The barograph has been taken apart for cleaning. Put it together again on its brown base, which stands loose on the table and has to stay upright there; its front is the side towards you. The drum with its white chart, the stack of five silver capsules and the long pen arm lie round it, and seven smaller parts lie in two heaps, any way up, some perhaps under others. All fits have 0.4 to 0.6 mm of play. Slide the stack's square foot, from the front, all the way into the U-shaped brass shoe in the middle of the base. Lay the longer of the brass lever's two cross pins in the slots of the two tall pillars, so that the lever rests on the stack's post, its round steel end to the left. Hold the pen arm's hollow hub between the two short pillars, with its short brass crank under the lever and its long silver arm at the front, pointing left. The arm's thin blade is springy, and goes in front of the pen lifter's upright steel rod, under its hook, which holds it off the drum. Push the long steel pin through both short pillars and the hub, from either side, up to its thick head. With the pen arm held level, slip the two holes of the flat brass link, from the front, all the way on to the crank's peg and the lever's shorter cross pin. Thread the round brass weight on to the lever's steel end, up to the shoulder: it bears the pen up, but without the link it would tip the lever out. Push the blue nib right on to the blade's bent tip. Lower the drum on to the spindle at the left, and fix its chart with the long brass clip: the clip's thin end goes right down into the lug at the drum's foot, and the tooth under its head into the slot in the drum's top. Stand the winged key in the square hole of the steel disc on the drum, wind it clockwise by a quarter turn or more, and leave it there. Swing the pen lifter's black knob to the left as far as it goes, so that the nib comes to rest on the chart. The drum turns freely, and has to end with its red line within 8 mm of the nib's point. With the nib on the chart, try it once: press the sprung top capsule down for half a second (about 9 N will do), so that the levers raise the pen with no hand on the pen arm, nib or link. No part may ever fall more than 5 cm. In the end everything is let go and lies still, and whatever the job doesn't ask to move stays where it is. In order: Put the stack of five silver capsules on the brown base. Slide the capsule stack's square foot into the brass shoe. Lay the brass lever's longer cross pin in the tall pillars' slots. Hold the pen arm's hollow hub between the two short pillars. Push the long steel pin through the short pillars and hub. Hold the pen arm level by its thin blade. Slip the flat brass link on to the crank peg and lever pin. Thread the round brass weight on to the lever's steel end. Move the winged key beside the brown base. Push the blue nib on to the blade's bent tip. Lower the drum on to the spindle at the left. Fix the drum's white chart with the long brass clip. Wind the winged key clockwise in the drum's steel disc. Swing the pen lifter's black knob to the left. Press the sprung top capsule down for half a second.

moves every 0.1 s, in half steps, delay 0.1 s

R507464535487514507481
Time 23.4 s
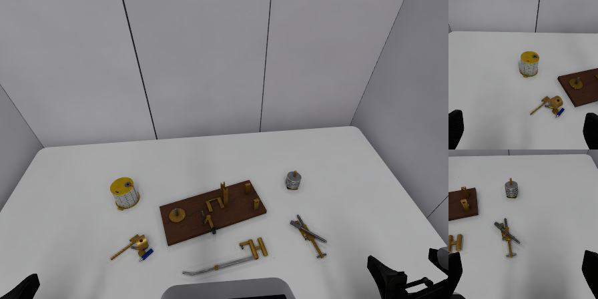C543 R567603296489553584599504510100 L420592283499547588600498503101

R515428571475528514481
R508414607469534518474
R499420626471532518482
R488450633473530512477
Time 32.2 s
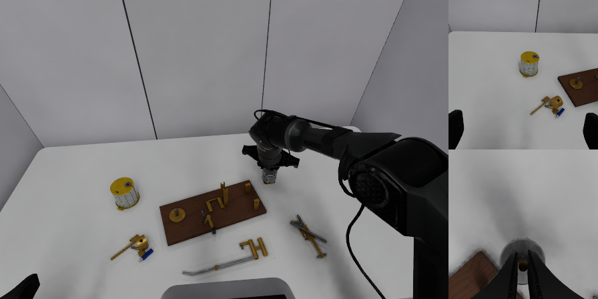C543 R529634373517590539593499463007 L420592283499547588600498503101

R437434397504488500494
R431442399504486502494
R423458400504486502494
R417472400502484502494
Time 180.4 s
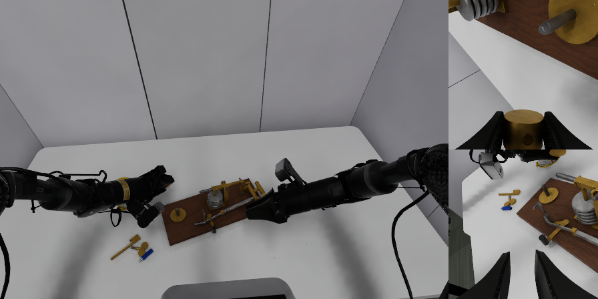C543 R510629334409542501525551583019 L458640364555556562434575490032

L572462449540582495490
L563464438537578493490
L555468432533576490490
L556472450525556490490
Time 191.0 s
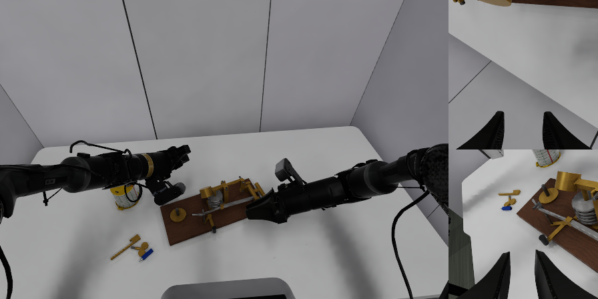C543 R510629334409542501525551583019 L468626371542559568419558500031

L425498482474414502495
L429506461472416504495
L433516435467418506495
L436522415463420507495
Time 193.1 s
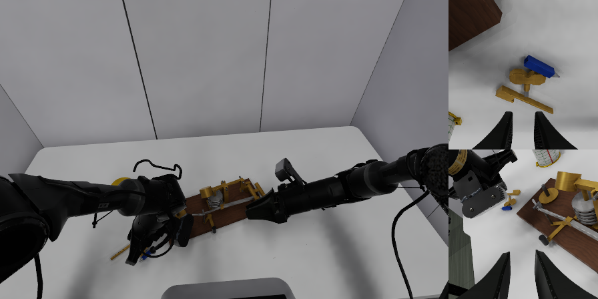C543 R510629334409542501525551583019 L443647326452587509482501402017

L494498498
hold
hold
hold
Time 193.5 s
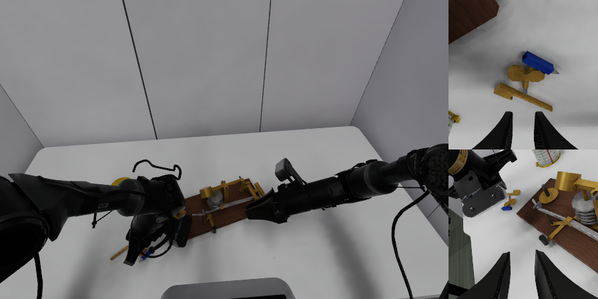C543 R510629334409542501525551583019 L442647326451587509483500402017

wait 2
L494518502
L490532503
L490540503
L494536506
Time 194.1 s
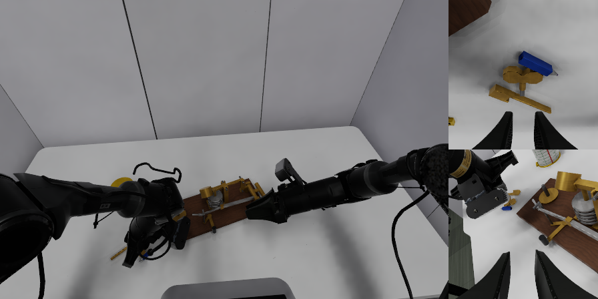C543 R510629334409542501525551583019 L440650325450586508483499401017

L498530506
L500526506
L500522506
L500520506
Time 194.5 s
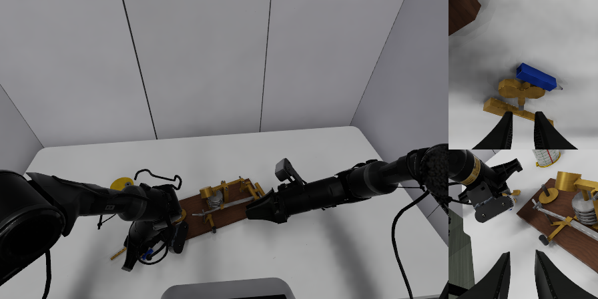C543 R510629334409542501525551583019 L439654325450586508483499401017

L502520506
L502520504
L502516504
L504510504
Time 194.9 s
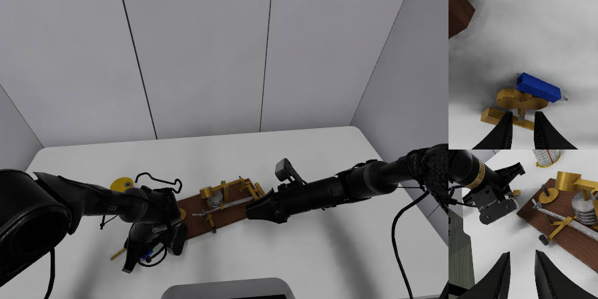C543 R510629334409542501525551583019 L438657325450586508483499401017

L504506504
L506506502
L506506502
L506506502502502496483
L506506502502502498483
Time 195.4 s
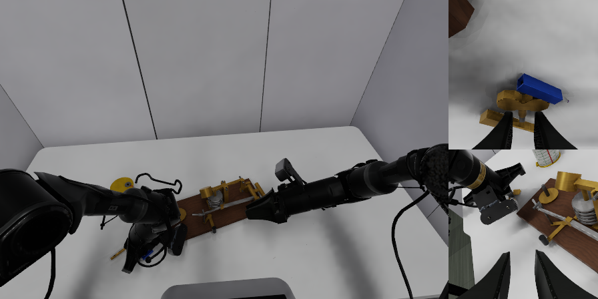C543 R510629334409542501525551583019 L438657326450586509483500401012

L504506498500500498494
L504506498500500498495
L502506498500500498495
L502506498
L502504498
L502504498
L502504498
L502504498
L500504498
L500504498
L500504498
L506470494
L513436491498500498495
L522410498498512496495
L530394502498522496495
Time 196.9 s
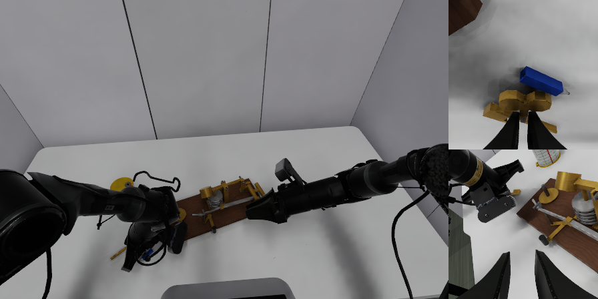C543 R510629334409542501525551583019 L438654326451586509482501402006

L551434518496548494495
L566476527496568494495
L580498528496580494495
L588500529498584494495
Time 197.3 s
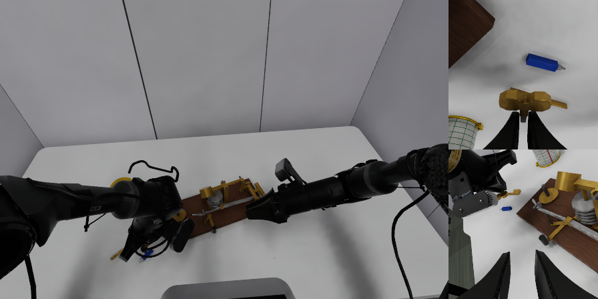C543 R510629334409542501525551583019 L446646328458589518458499409006

L591498523498584496495
L591496519500582496495
L593496513502582498495
L596496507504582500495
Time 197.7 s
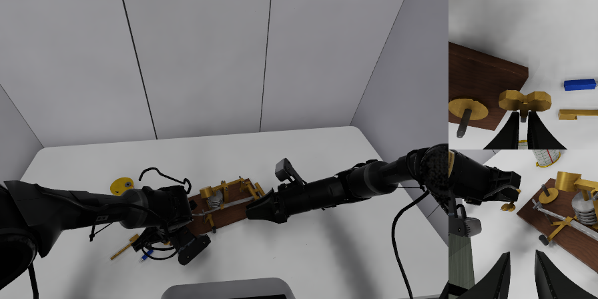C543 R510629334409542501525551583019 L460648332474591533423501437006

L596494501506582500495
L598492497506582500495
L599490491508582501495
L599486487510584503495
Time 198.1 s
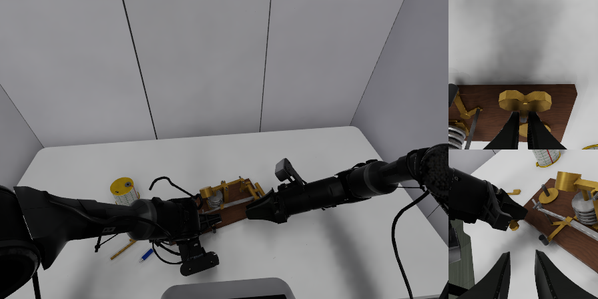C543 R510629334409542501525551583019 L473649332489590541404502471006

L600486481512584503495
L600484475514582503495
L596494471516578503495
L593506469516576501495
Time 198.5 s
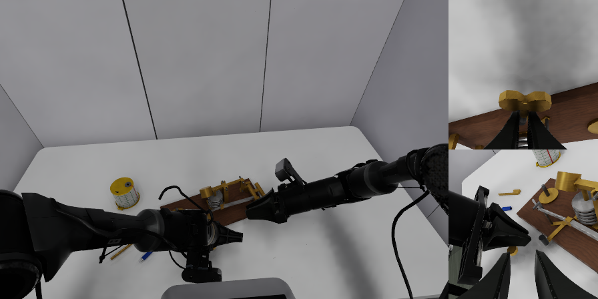C543 R510629334409542501525551583019 L490648329511588546402501521006

L557530484510548501495
L526548500506520498495
L508540507
L503526508
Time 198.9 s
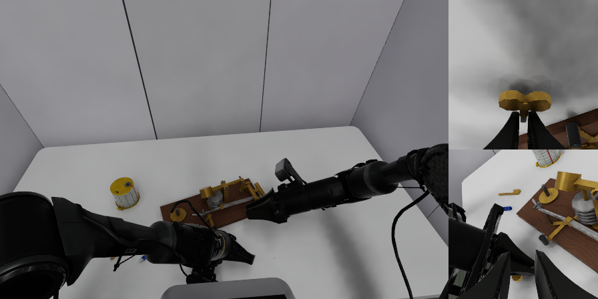C543 R510629334409542501525551583019 L498654326522587544411500545006

L505504508
L504498506
L502498504
L500498504
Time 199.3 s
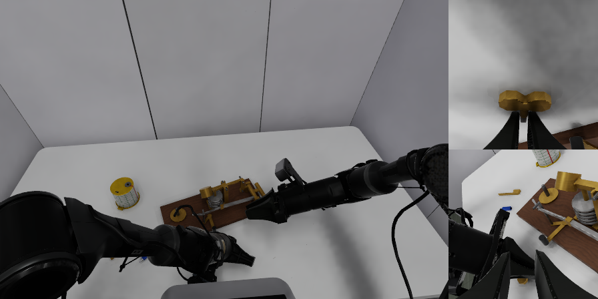C543 R510629334409542501525551583019 L498657327523586546410501545006

L500500504
hold
hold
hold
L500500502500500502514
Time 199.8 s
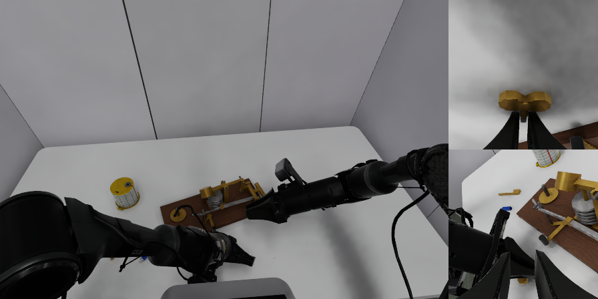C543 R510629334409542501525551583019 L498657327523586546411501545006

L500500502500500502514
L502498502500502500510
hold
hold
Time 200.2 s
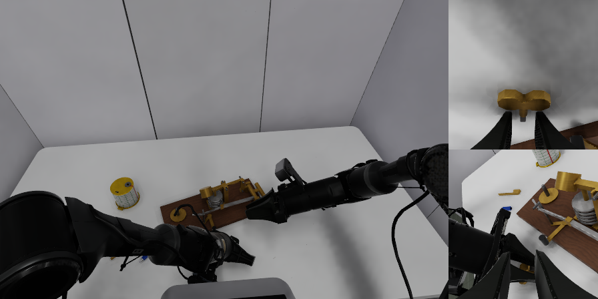C543 R510629334409542501525551583019 L498657327523586546411500545018

hold
hold
L497476490502498502500
L494452479
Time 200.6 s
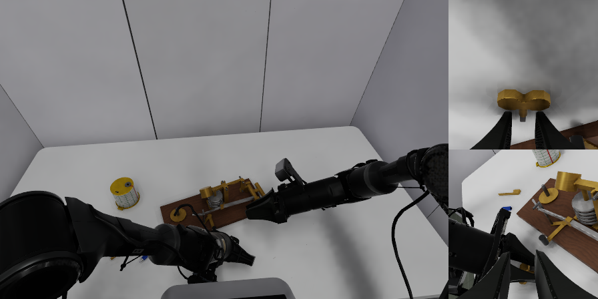C543 R510629334409542501525551583019 L498657327523586546411500545018

L475432482498486498500
L459422491494474494500
L444442504489450487500
L433466515483432481500
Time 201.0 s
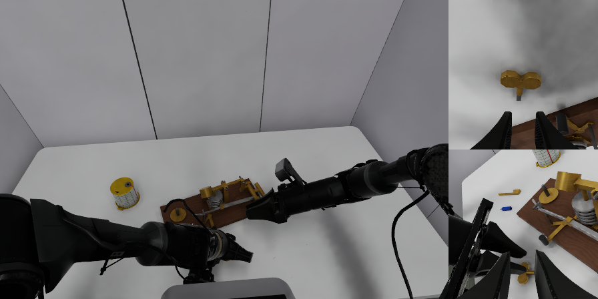C543 R510629334409542501525551583019 L495649325520587545407503537018

L426482521482420479500
L426486521482418477500
L429484517484418477506
L431484513484418477506
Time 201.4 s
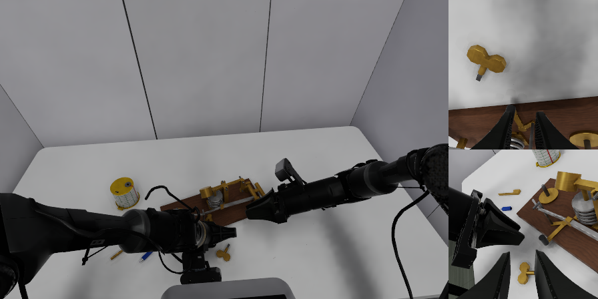C543 R510629334409542501525551583019 L485648327512590543401513501018

L433486509484418477505
L435486505484418475500
L438486501486418475500
L438486497486418477500
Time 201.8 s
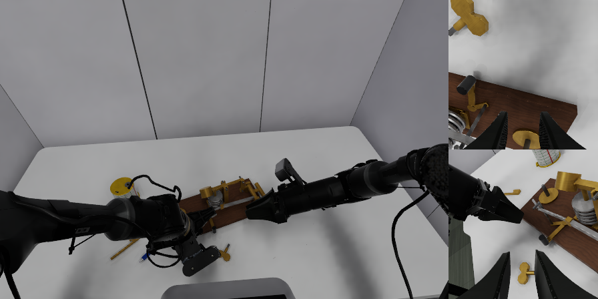C543 R510629334409542501525551583019 L474647329504593538413522456025

L442486494486416477500
L444486492486416477500
L447486490486418477500
L449486486486418479500
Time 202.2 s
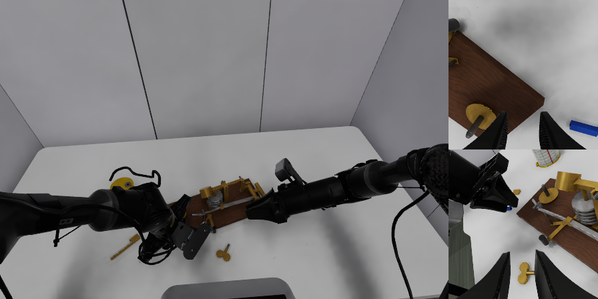C543 R510629334409542501525551583019 L464647328499596529450525417025

L453484484484418479500
L455484483484416479500
L459484481486416479500
L463484481486416479500
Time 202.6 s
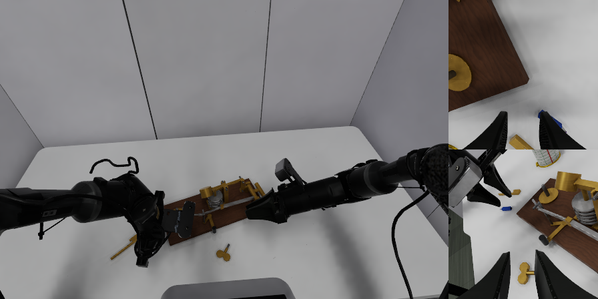C543 R510629334409542501525551583019 L456646326498598519496519402025

L465482479486418479500
L470482478486418479500
L474482478485422481500
L478482478485426483500
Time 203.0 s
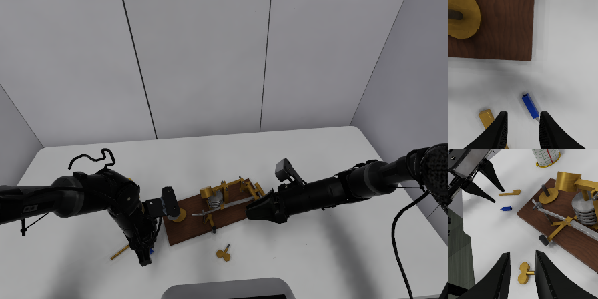C543 R510629334409542501525551583019 L451645324501599511536510407025

L485504489491444487500
L488526499495460492500
L494522502498478496500
L498512504502490496500
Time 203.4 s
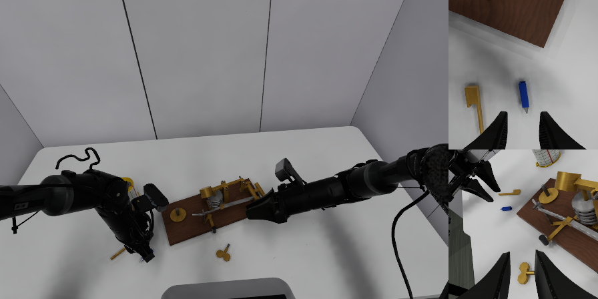C543 R510629334409542501525551583019 L448647321505600504567500426025

L500500504502496498500
L500496504
L502496502
L502496502
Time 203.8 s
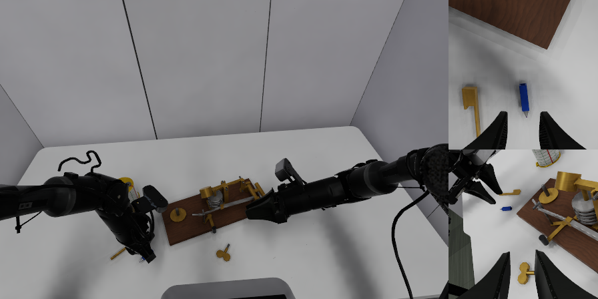C543 R510629334409542501525551583019 L448648321505600504568500427025

L500496502
L500496502
L500496502
L500496502
L502496502
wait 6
L502520502502494500500
L504534502502488502500
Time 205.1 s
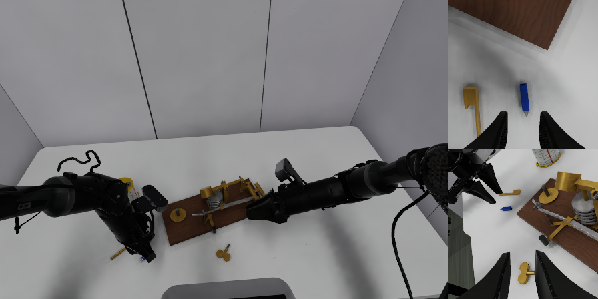C543 R510629334409542501525551583019 L448648321506600505569500428025

L504544500502486502500
L502546494500490502500
L503542492498494502500
L503536492
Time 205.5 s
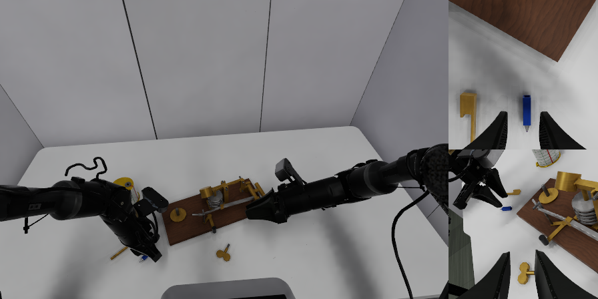C543 R510629334409542501525551583019 L448652323506600508576501435025

L503530490498500502500
L499528490498500504500
L497528492
L494530494496500504500
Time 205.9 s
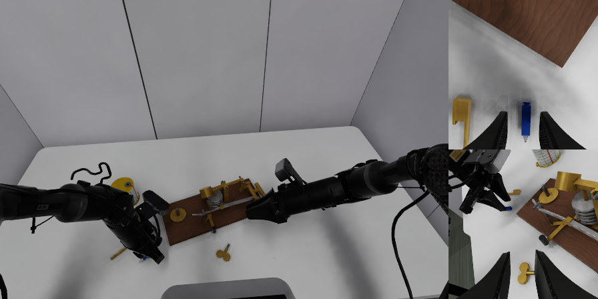C543 R510629334409542501525551583019 L449655323506599509577501437025

L495526492
L497520492
L497516490496500502500
L497514490
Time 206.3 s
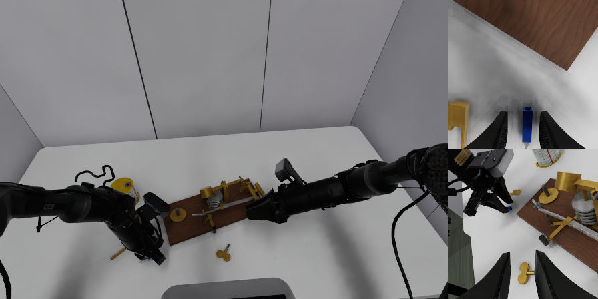C543 R510629334409542501525551583019 L449657323505599509578501437025

L497514490
L497514490496500502474
L497510492496500502474
L498506496498500500488
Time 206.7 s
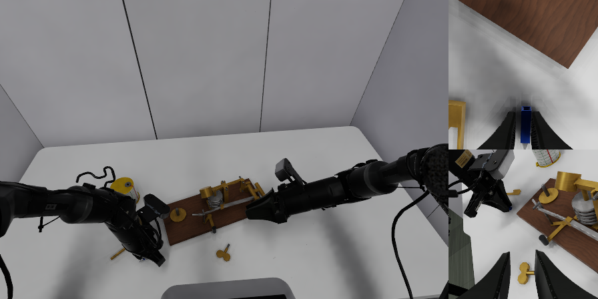C543 R510629334409542501525551583019 L448658322505600508578501437010

L498506496498502500493
L498504496498502500494
L498504496498500500494
L500504496
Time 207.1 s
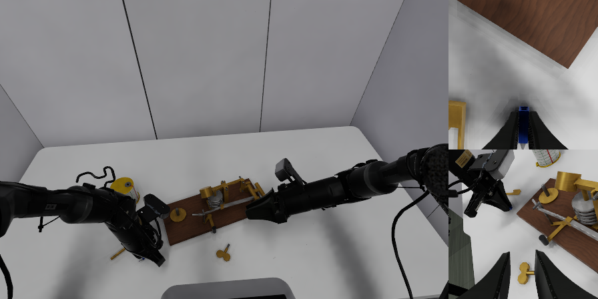C543 R510629334409542501525551583019 L448658322505600508577501437007

L500504496
L500504496
L498504496
L498504496
L498504496
L498504496
L500504496
L508472495498504500494
L516438495498508498494
L535432517496532502494
L553436540494554504494
L562446555496572506494
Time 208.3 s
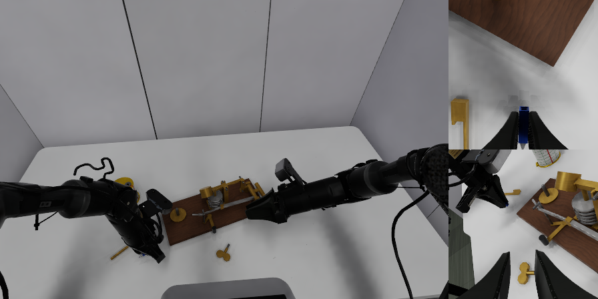C543 R510629334409542501525551583019 L451652324505600505572500430007

L560458553495578510494
L559460546495580510494
L559460542493580508494
L557460536493576508494
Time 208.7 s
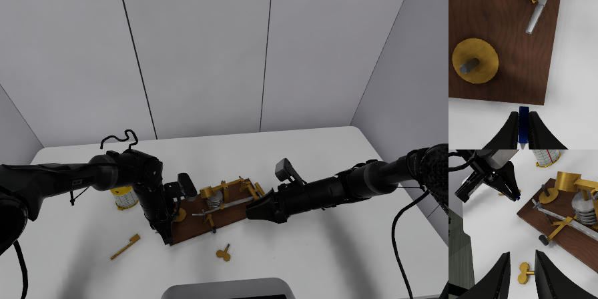C543 R510629334409542501525551583019 L461647333503600501538499407007

L556462530496572506494
L545474521498546504494
L535486517500524502494
L519492509500508502494
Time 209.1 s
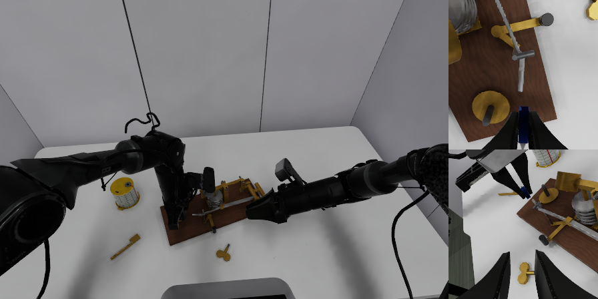C543 R510629334409542501525551583019 L470643339501600497505497400007

L510492505
L504488500
L504486500
L504486500
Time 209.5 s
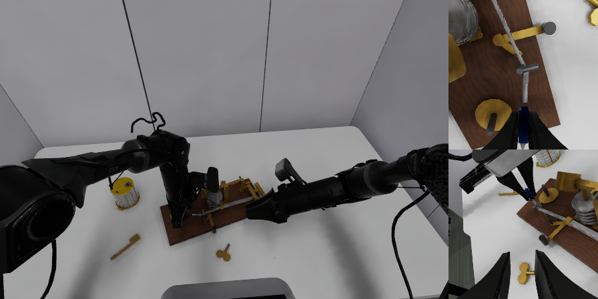C543 R510629334409542501525551583019 L471644340501600496503496400007

L502488500
L500492500
L500494502
L502494502
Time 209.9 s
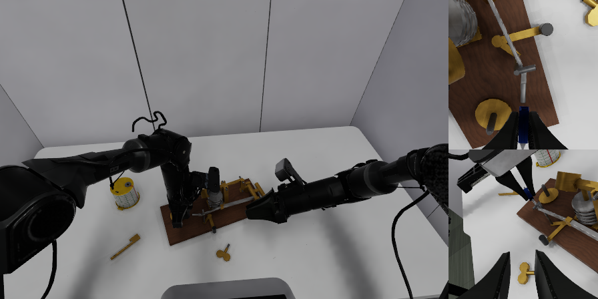C543 R510629334409542501525551583019 L471643340500600496503496400007

L502494502
L500496500
hold
hold
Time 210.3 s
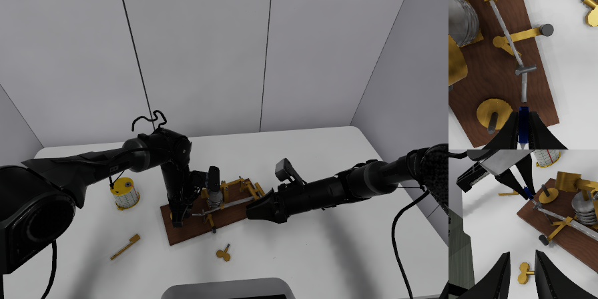C543 R510629334409542501525551583019 L471643340500600497502497400007

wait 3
L502500500502500498494
L504500500
L506502500
L504504498
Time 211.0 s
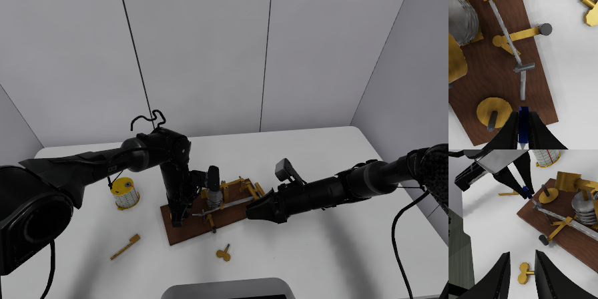C543 R510629334409542501525551583019 L471642340501600497502497400007

L504502500
L504502500
L504502500
L504502500
hold
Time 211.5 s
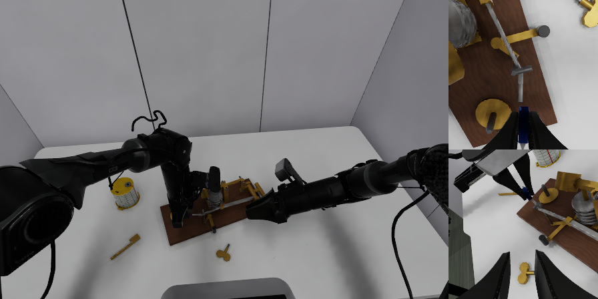C543 R510629334409542501525551583019 L472642339501600497502497400007

hold
L502502500
hold
L502502500
hold
L502502500
L504502500
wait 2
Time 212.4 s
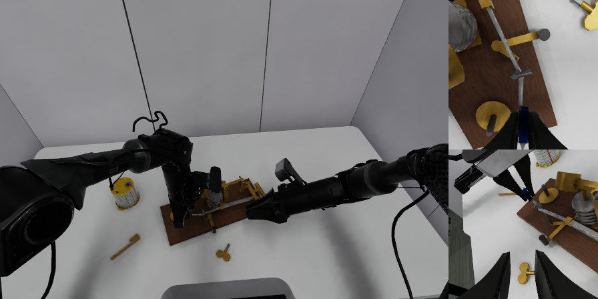C543 R510629334409542501525551583019 L472642339501600497502497400007

hold
L502502502
L504502502
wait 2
L502500498
L504500498
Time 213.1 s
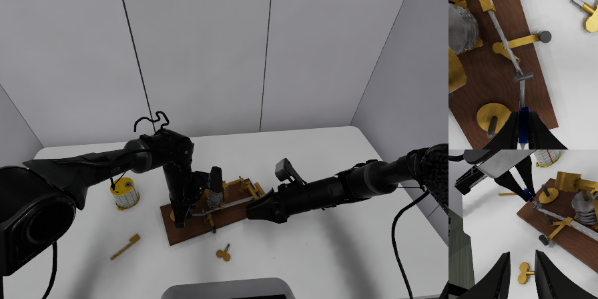C543 R510629334409542501525551583019 L473643339501600498502498400007

L504500500
L506500500
L506500500
L508500501
L508498503
L512498503
